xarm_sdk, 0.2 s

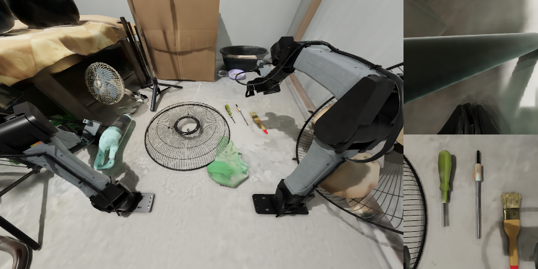R 456 -269 224, 50 11 -86, 22 -98 0, 98. L 359 653 16, 78 32 -53, 3 -87 -49, 11. Camera -69 -3 548, 62 2 -78, 1 -100 -1
right.set_servo_cartesian([456.4, -269.2, 224.1, -179.8, -31.2, 12.3])
right.set_gripper_position(848)
left.set_servo_cartesian([359.0, 652.5, 16.0, -137.4, -43.9, -30.7])
left.set_gripper_position(95)

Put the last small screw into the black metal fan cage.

right.set_servo_cartesian([456.4, -269.1, 224.4, -179.8, -31.2, 12.4])
right.set_gripper_position(850)
left.set_servo_cartesian([361.4, 660.1, 13.1, -136.4, -42.2, -29.6])
left.set_gripper_position(97)
